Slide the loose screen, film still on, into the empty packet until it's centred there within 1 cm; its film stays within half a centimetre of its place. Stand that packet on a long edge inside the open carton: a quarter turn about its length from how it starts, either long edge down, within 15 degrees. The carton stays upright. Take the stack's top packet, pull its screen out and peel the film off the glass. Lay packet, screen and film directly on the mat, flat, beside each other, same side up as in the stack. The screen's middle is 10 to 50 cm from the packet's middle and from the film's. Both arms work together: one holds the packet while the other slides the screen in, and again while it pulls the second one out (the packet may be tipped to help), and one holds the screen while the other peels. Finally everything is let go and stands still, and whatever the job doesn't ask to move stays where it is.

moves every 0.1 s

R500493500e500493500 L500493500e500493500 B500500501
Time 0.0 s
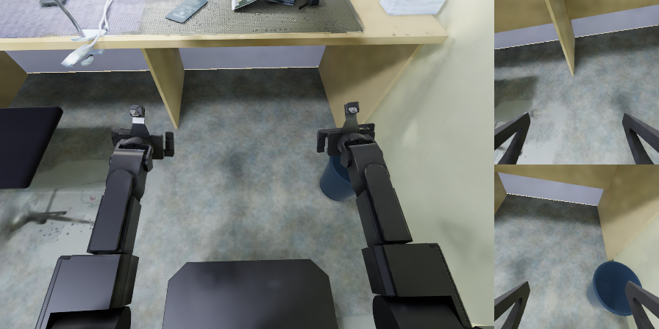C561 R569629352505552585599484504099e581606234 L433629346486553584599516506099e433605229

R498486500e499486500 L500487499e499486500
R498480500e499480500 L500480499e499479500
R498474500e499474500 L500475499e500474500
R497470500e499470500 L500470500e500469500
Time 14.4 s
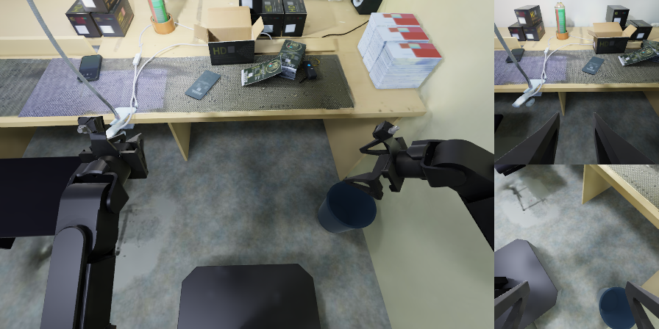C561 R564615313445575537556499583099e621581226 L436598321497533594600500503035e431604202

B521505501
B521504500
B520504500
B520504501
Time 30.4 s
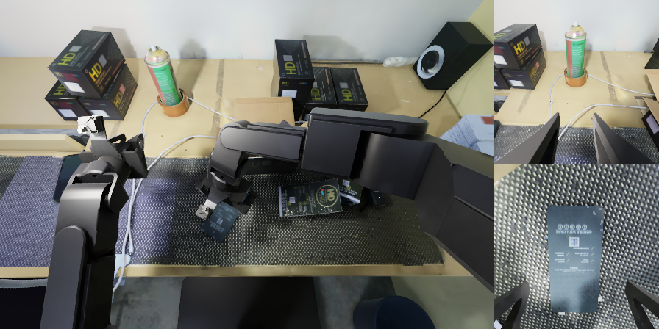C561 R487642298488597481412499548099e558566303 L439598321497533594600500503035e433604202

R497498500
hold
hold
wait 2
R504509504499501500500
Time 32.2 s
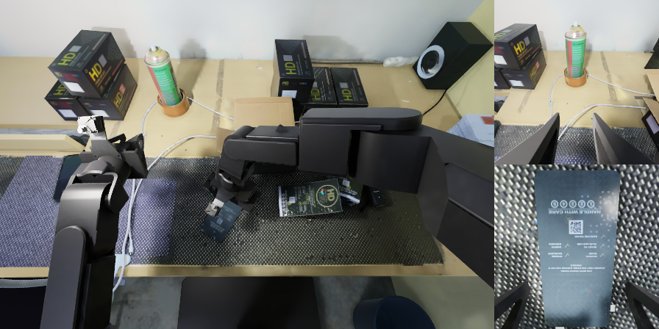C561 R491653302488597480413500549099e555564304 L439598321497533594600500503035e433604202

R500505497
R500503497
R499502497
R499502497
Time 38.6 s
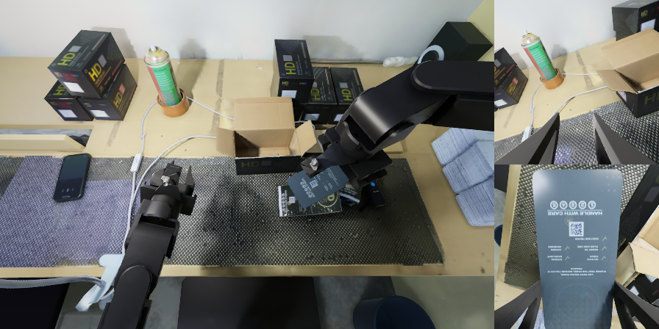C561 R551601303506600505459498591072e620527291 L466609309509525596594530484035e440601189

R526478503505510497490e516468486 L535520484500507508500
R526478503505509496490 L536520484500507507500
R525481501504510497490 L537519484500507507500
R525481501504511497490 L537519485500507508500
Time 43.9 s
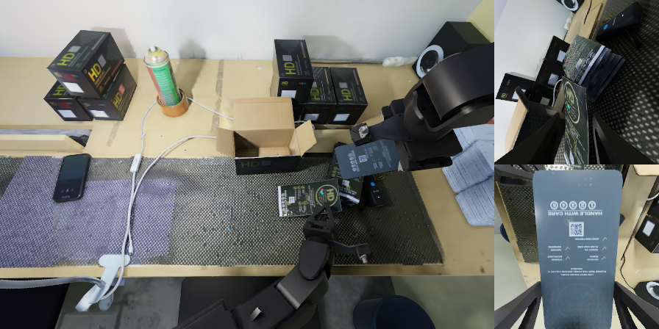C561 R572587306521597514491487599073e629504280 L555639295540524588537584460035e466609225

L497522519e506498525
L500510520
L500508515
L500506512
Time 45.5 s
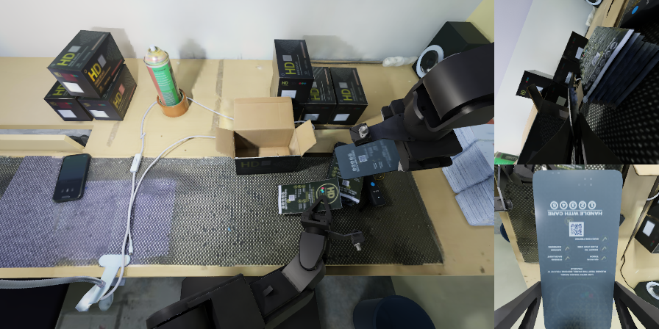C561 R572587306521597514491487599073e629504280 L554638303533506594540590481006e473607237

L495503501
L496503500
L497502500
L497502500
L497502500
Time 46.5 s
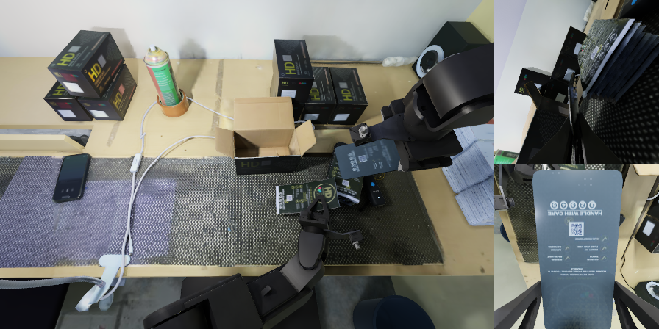C561 R572587306521597514491487599073e629504280 L551638304531509595537591479006e470607237

L482454499508497496494
L476448495513495493494
L468457492513493495494
L460459492514492496495e468501493
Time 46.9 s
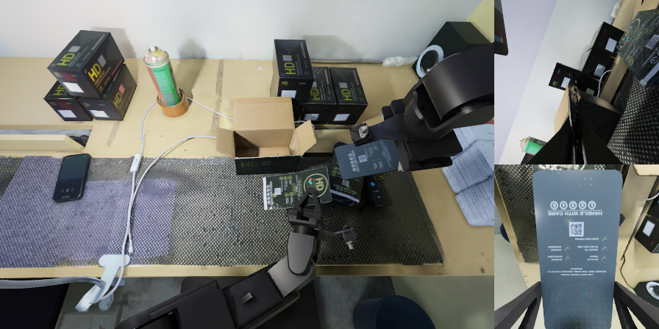C561 R572587306521597514491487599073e629504280 L539623302522493597540592498006e459608234

L458460494514492495495e468500494
L459458495515493495495
L477471496509495496495
L492486497502498497495
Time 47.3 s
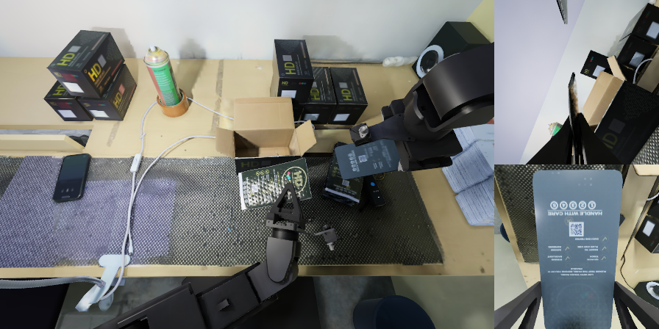C561 R572587306521597514491487599073e629504280 L526613301514478596541590515006e449608232

L502492498
L502492498
L502494498
L502494498
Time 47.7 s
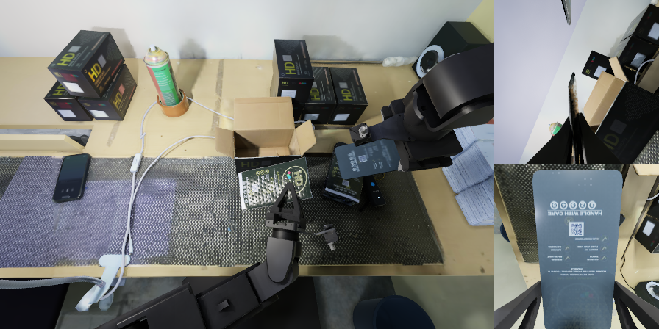C561 R572587306521597514491487599073e629504280 L526612300514477596542589515006e449608232

L502495498
L501496499
L501498500
hold
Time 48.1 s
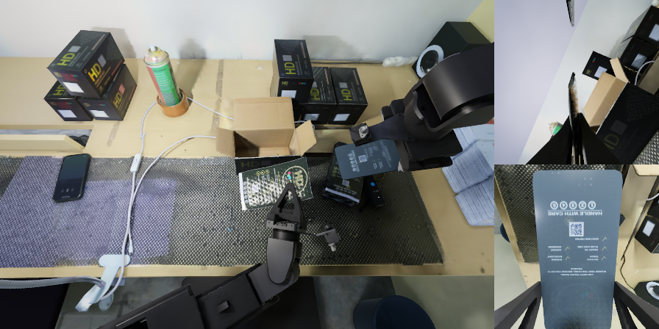C561 R572587306521597514491487599073e629504280 L526611300514477596543589515006e449608231

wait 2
R497502498
R494506496
R492508494
R493510493
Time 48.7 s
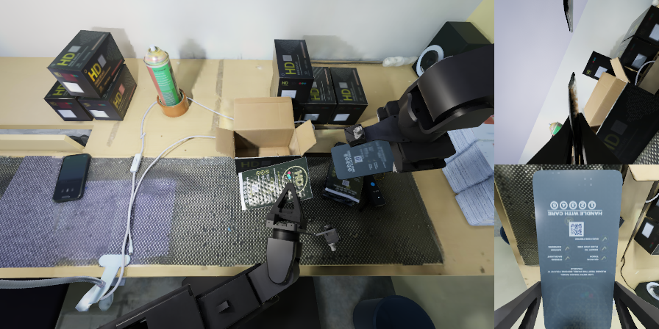C561 R570588306520597515492487599073e628505281 L526611300514477596543589515006e449608231

R495509493
R496509494
R495509493
R495509494
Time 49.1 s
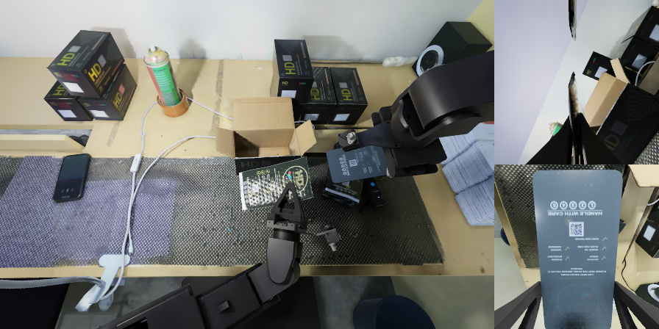C561 R568590305520597515492487599073e627507283 L526611300513477596543589515006e450608231

R497507494
R499504496
R500503497
R500503497
R500503497
R500503497
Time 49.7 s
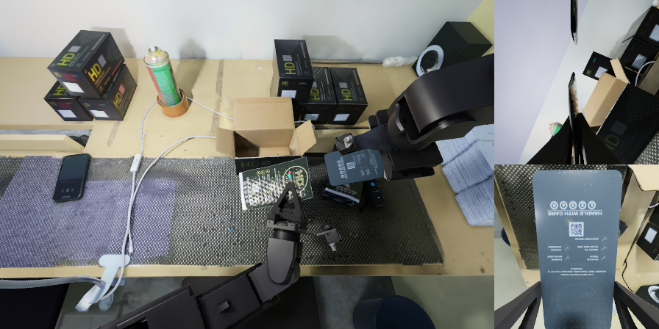C561 R568591304520597514491487599073e626507284 L526611300513477596543589515006e450608231

R500502497
R500501498
hold
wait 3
R498500500500499499490
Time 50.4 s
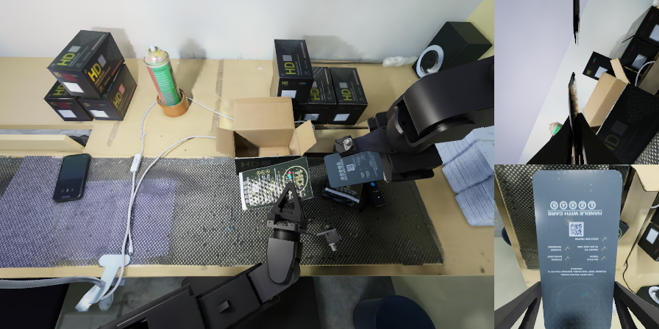C561 R568591303520597514491487599073e626508284 L526611300513477596543589515006e450608231

R496499500499499498490
R494499499
R494499499500500498490
R497499499
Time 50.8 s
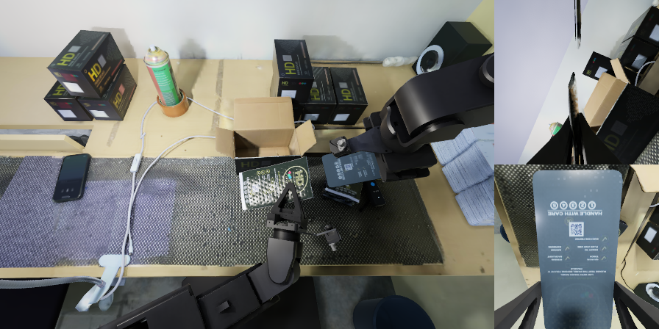C561 R566591304524596515490487599073e624508287 L526611300513477596543589515006e450608231

R497500498
hold
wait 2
R498500499
R496501499
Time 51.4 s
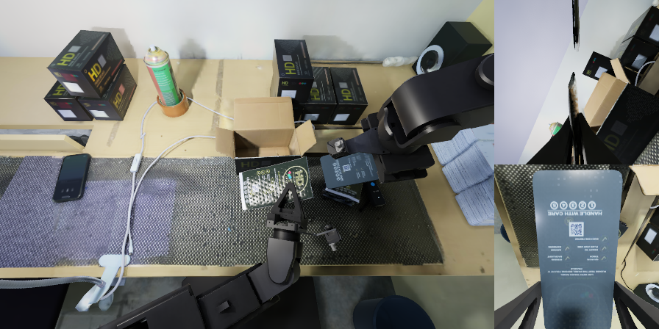C561 R565591303524596515490487599073e623508288 L526611300513477596543589515006e450608231

R494501499
R492501500499500501490
R494500500
R497499502
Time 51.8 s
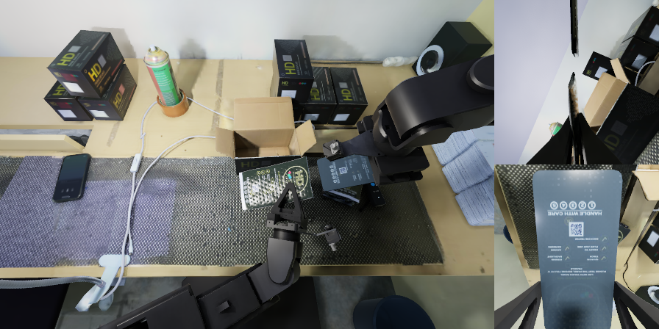C561 R564592302523596513490489599073e622509289 L526611300513477596543589515006e450608231

R498498503
R498498503
R498498503
R498498503
R498498503
R499498502
R499499502
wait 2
R499500501
R497501502501500499490
R495501501
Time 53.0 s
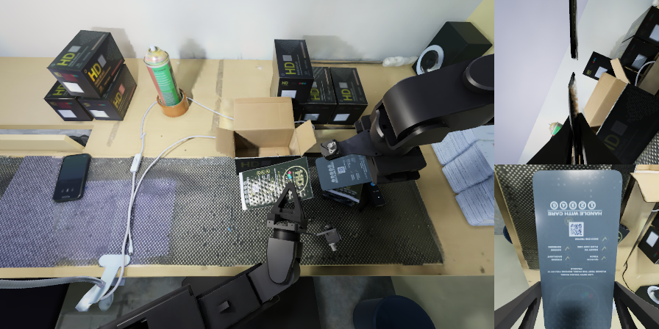C561 R563592303524596513490489599073e621509290 L526611300513477596543589515006e450608231

R494502500
R495502500
R495503500e492497508
R494503500e491497508
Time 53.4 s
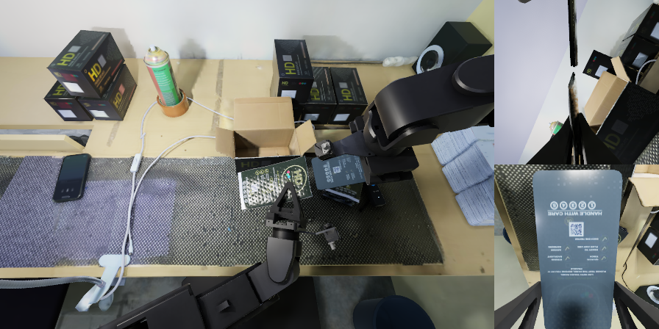C561 R561593303524596514491488599073e619510292 L526611301512477597543589516006e450608231

R493503500 L501499499
R495502499 L502498498
R496501499 L502498498
R497501499 L503497498
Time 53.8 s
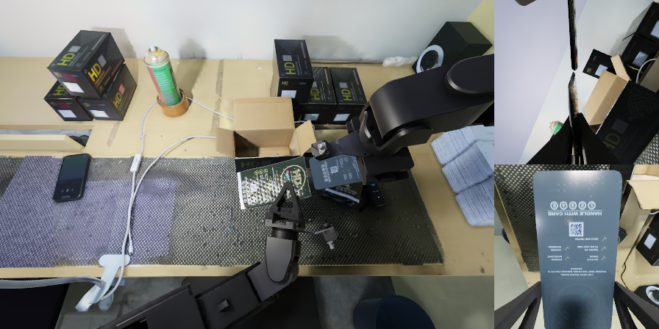C561 R560593303524596514491488599073e617509293 L526611301513477596543589516006e449608231

R498500499 L503498498
L502499498
hold
hold
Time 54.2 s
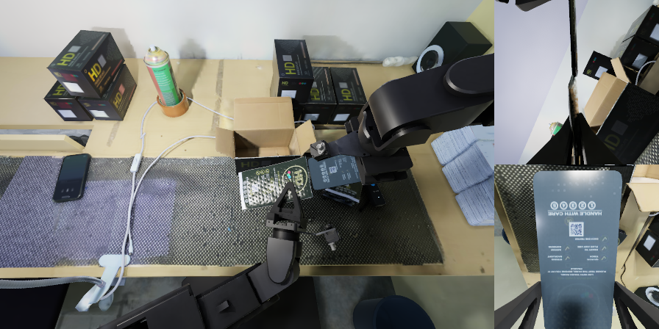C561 R559594303524596514491488599073e617509294 L526611300513477596543589515006e450608231

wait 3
R498501498
R496502498
R494503497
R493503497
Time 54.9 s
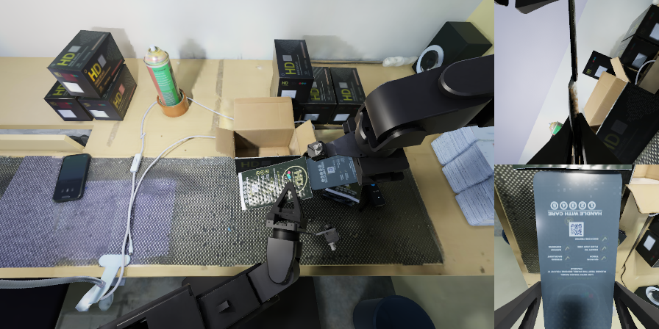C561 R558594303524596514491487599073e616510295 L526611300513477596543589515006e450608231

R495503496
R497502497
R498502497
R498501497
R498501497
R498501497
R498501498
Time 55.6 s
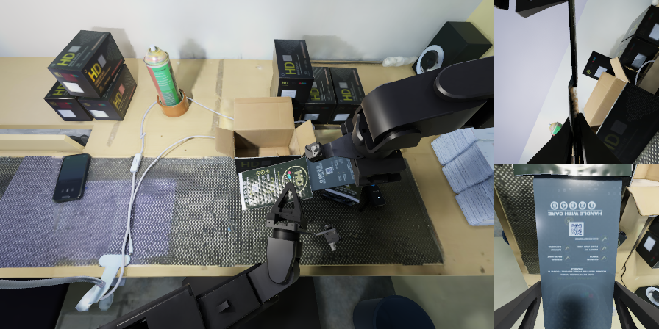C561 R558595303524596514491487599073e615510295 L526611300513477596543589515006e450608231

R498500497
R498500498
R499499499
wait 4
R494502500
R488505500
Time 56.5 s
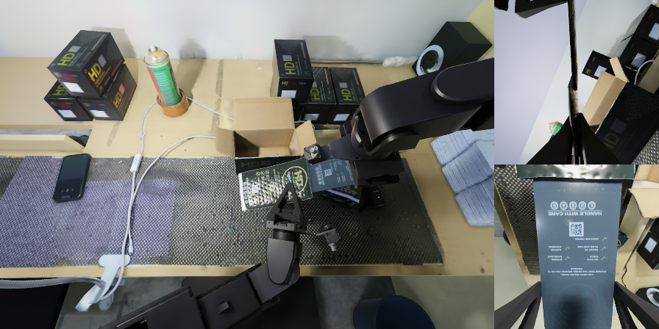C561 R557595303525596514491488599073e614511296 L526611300513478597543589515006e450608231

R485507499
R486507499 L502498500
R487506499 L504497500
R492503502 L503498500
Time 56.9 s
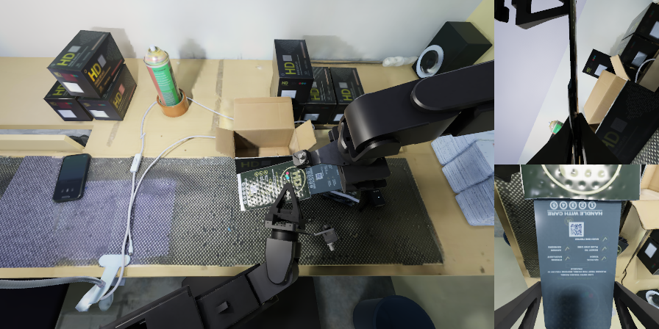C561 R553598302525596514490488599073e610514300 L525612300512477597543589515006e449608231

R493503503e490497507 L503498500
R492503503e488497508 L503498500
R493502504 L503500500
R496502505 L501502499
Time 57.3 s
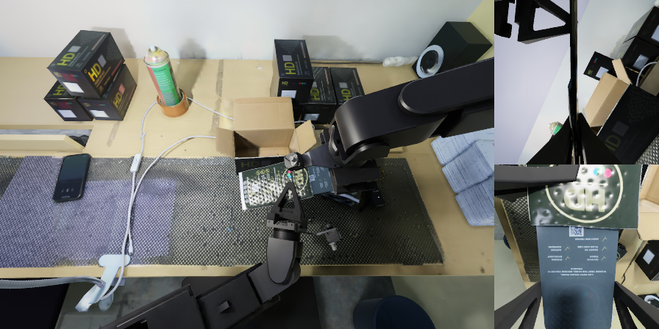C561 R549599301523596514489488599073e607514302 L526610300513476596544588516006e450608231

R499502505 L500502500
R501501505 L499503499
R503500505 L499503499
R503500505 L499503499
R503500505 L499503499
R502499505 L499502499
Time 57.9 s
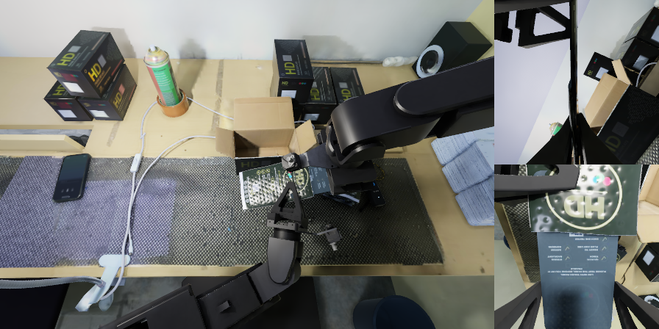C561 R548599301523596514489489599073e606514302 L526610300513476596544588516006e450608231

R502499504 L499502500
R502500504
R503499504
R502499503
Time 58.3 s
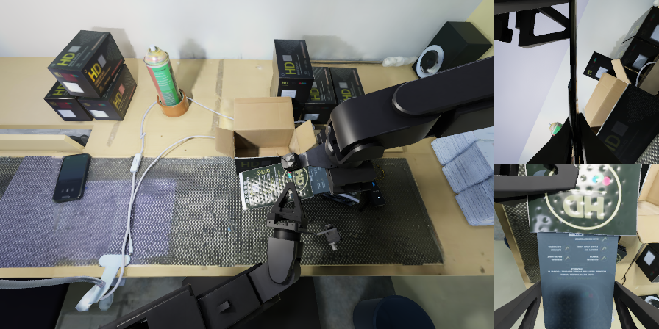C561 R548600301523596514489489599073e605514303 L526610300513477596544589516006e450608231

R502499503
R502498503
R502498503
R501498502
R501499502
hold
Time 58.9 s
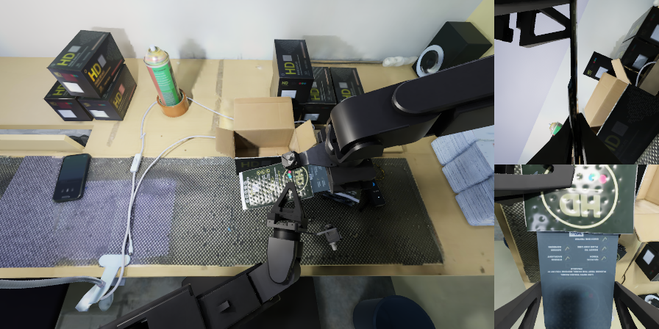C561 R548599302523596514490488599073e605514303 L526610300513477596543589516006e450608231

R495502500
R490504500
R486507498
R484507496
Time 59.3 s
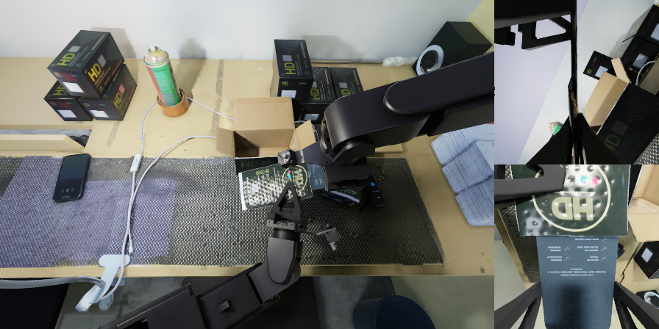C561 R547600303525596515491487599072e603515304 L526611300513477596543589516006e450608231

R485507495
R489504496
R489504495e489501506
R488504495e487501507
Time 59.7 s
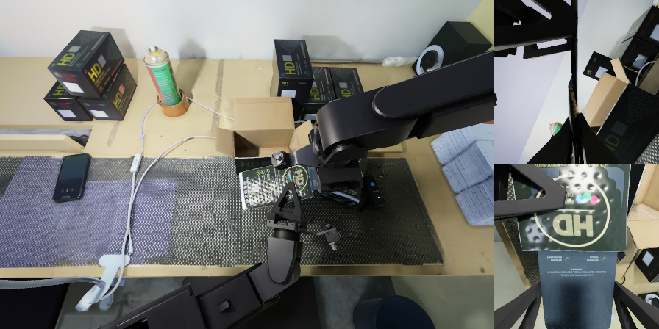C561 R544602303525596515492487599072e600516306 L526611300513477596543589515006e450608231

R487505495
R489503495
R491503495
R493502495
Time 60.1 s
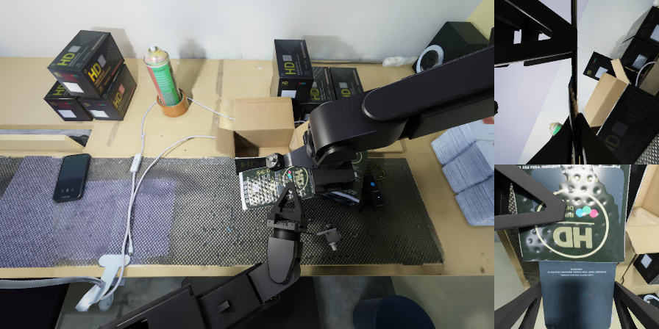C561 R542603303525596515491487599072e597516307 L526611300513477596543589516006e450608231

R494502495
R494502495
R494502495
R494502495
R494501495
R496500495
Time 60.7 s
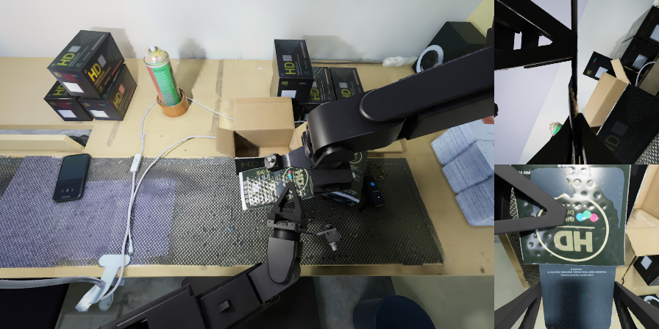C561 R541603303525596515491487599072e596517308 L526611300513477596543589516006e450608231

R497500496
R499500497
R499500497
R499499497
R499499498
R500499498
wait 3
R500499499500500500528
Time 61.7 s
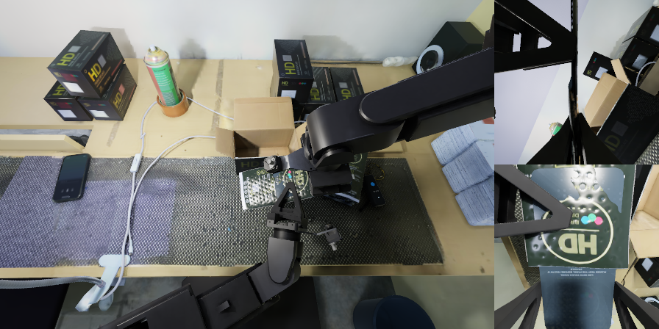C561 R541603302524596514490488599073e596517308 L526611300513477596543589516006e450608231

R500499500501500500528
R500500500501500500525
R501501503501500499506
R501500503
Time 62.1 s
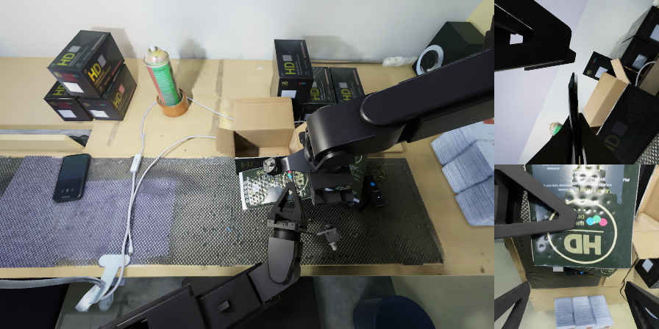C561 R541603301524596514490488599099e596517308 L526611300513477596543589515006e450608231

R500500503
R501500503
R501500502
R501500502
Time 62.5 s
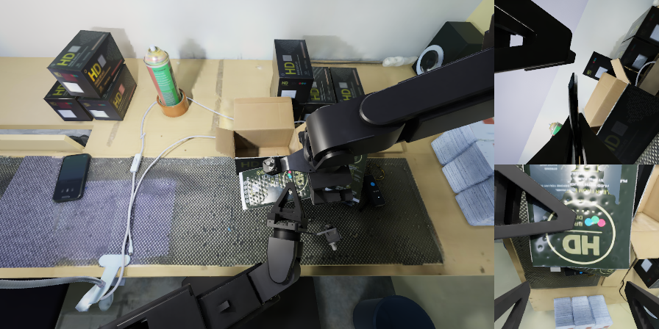C561 R541603301524596515489488599099e596516308 L526611300513477596543589515006e450608231

R500487500
R499473497
R505456496
R509444498502500503500
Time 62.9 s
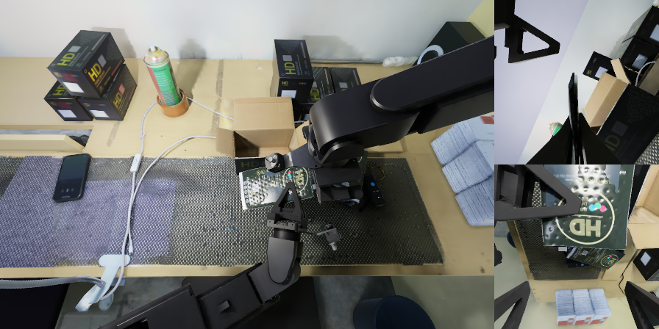C561 R542594300526596513489490599099e597511307 L526611300513477596543589516006e450608231

R510461501502501503500e517463486
R504483501e507479493
R502496499
R503501495
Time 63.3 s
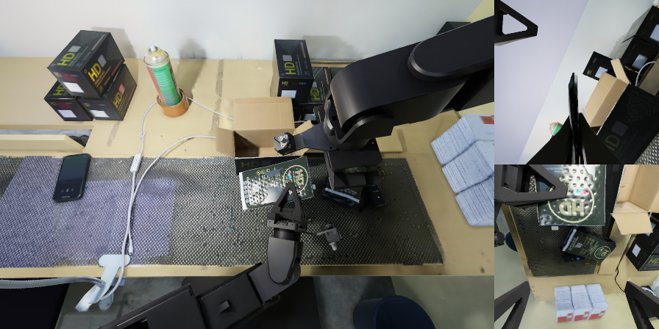C561 R543586302523596516491486599099e601503304 L526611300513477596543589515006e450608231

R503501495
R502500496
R501500498
hold
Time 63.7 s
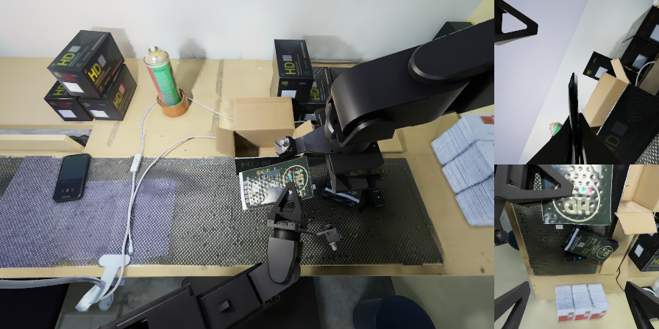C561 R544587300524596515490487599099e602503304 L527611300513477596543589515006e450608231

hold
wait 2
R509502502502507503500
R518505504504513507500
R528507504505516508500 L500496507493500500495
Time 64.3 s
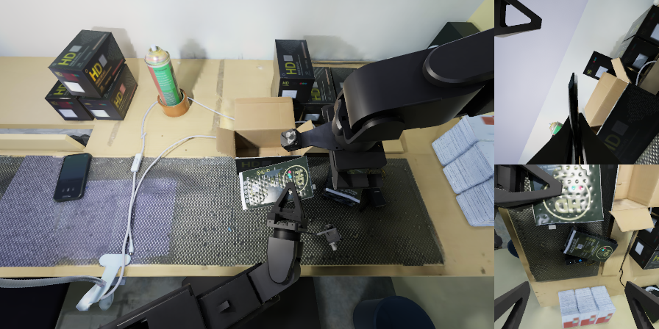C561 R546587302519597517501483599099e607504300 L527612301513480597542590513006e449608232

R530510501503518508500 L499492514485501500495
R527510500503517508500 L498479516485501497495
R527509502504517508500 L498471518486501496495
R528509502503517508500 L498471521486500496495
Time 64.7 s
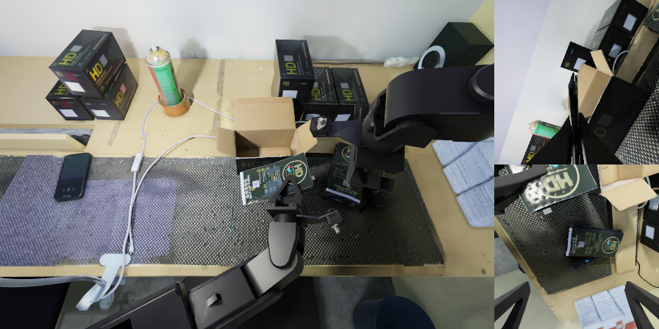C561 R556591304511598518526479594099e620508290 L527611306516507598541590487006e446608233

R528509502503517507500 L495470523487500496495
R528508504504517507500e531517464 L496474522487500496495
R527508504505517508500e530518462 L496474522487500497495
R526506507506518510500 L497477522486500497495
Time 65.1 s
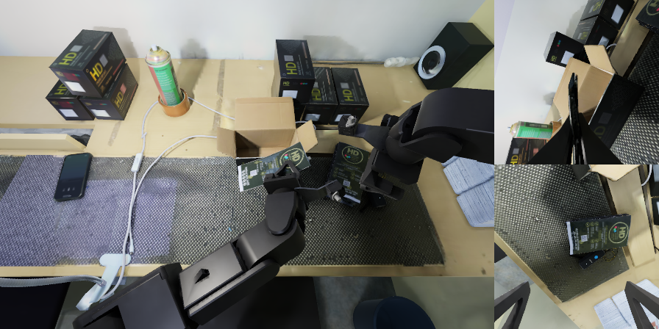C561 R565596303504598519547481586099e631514279 L525608313517532593542583464006e445607239

R526502512507518508500 L498475523486500497495
R527503513507518508500 L501477523486499497495
R528504511506518508500 L502476523487499496495
R531503510506519508500 L502482522486500496495
